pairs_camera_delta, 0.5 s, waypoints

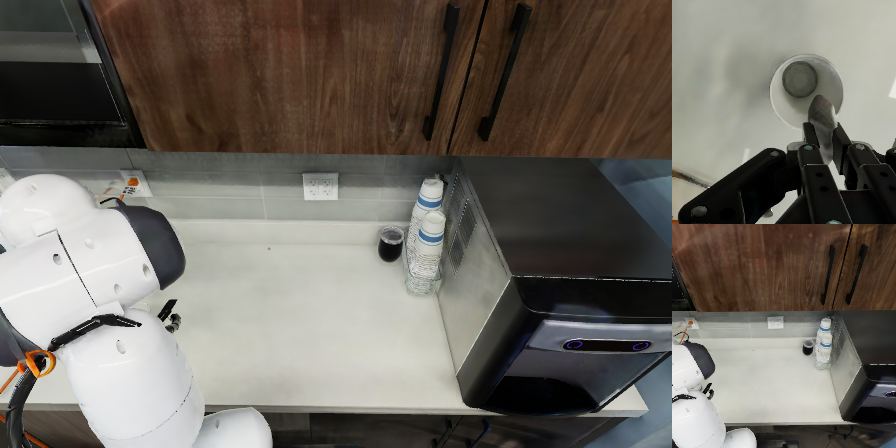R -576 176 941, 4 73 69, 23 66 -71, 16. Camera 1004, 2 -73 -68

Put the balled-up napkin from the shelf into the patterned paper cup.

position x=+7 y=+24 z=+25 rotation rx=-0.1 ry=+2.6 rz=+6.4 grip=-16
